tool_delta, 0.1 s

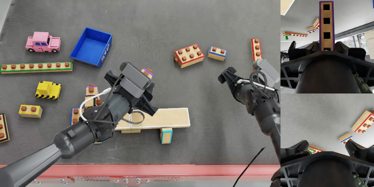R 333 729 407, 12 80 59, -72 -34 61, 84. L 29 648 378, 46 46 76, -78 -20 59, 31. Camera 840, 3 88 47, 100 -3 0

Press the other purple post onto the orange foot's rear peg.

R505499500503507510502 L490516496488501498469
